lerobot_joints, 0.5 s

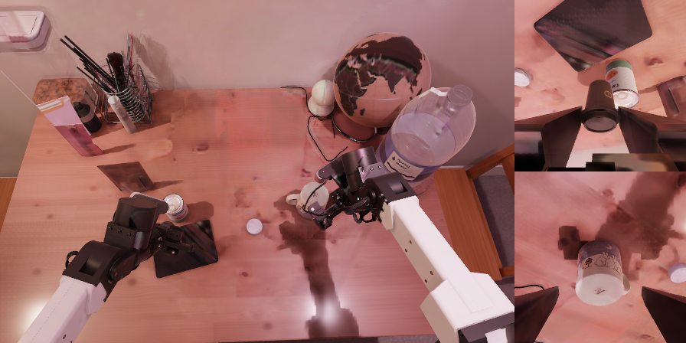R joints 13 108 92 -54 -6 -19, 418 -182 127, 26 18 -95, -55 84 1, 87. L joints -19 84 67 -43 -1 0, 351 193 160, 46 -13 -88, 29 96 1, 35. Camera 150 6 865, 43 -2 -90, -2 -100 1
{"right_j1.pos": 13.0, "right_j2.pos": 108.4, "right_j3.pos": 92.3, "right_j4.pos": -54.2, "right_j5.pos": -6.0, "right_j6.pos": -18.7, "right_grip.pos": 99, "left_j1.pos": -18.5, "left_j2.pos": 83.6, "left_j3.pos": 67.3, "left_j4.pos": -42.5, "left_j5.pos": -1.3, "left_j6.pos": -0.5, "left_grip.pos": 40}

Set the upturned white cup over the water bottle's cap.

{"right_j1.pos": 14.2, "right_j2.pos": 115.2, "right_j3.pos": 93.7, "right_j4.pos": -48.7, "right_j5.pos": -5.8, "right_j6.pos": -17.5, "right_grip.pos": 100, "left_j1.pos": -18.5, "left_j2.pos": 83.6, "left_j3.pos": 67.3, "left_j4.pos": -42.5, "left_j5.pos": -1.3, "left_j6.pos": -0.5, "left_grip.pos": 0}
